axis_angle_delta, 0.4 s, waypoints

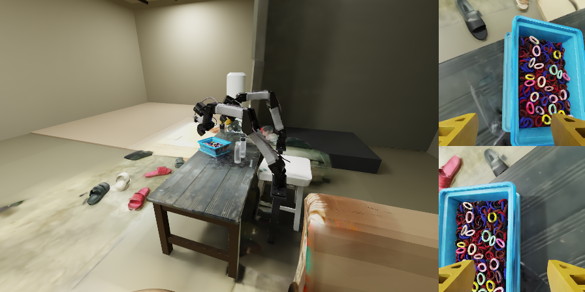R 456 -138 621, 52 -1 -85, -49 -82 -30, 52. L 521 112 623, 37 -52 -77, -45 -82 34, 52. Camera 46 1212 1025, 29 -87 -39, -95 -32 0

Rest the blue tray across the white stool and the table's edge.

right position: -0.1 1.1 -0.1; rotation: 0.85 0.19 0.49 1.9; gripper: 5.0
left position: 0.0 -0.3 -0.3; rotation: 0.09 0.64 -0.77 1.0; gripper: 5.1
